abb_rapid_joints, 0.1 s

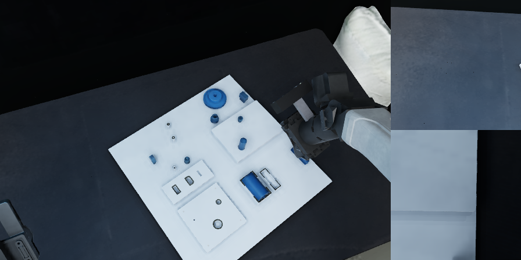R joints -17 105 70 -38 -11 -32, 346 -350 25, 33 9 -94, 28 -96 0, 11. L joints 0 71 69 -41 0 -1, 330 250 208, 72 0 -69, 1 -100 2, 74. Camera 148 7 755, 42 -18 -89, -37 -93 1
T_ROB_R: MoveAbsJ [-17.4,105.2,70.3,-38.1,-10.8,-31.9], vmax, fine, tool0;
T_ROB_R: g_MoveTo 11.3;
T_ROB_L: MoveAbsJ [0.3,71.4,69.3,-41.3,0.1,-0.9], vmax, fine, tool0;
T_ROB_L: g_MoveTo 73.8;

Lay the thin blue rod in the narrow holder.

T_ROB_R: MoveAbsJ [-17.4,104.2,72.7,-41.6,-10.7,-31.6], vmax, fine, tool0;
T_ROB_R: g_MoveTo 0.0;
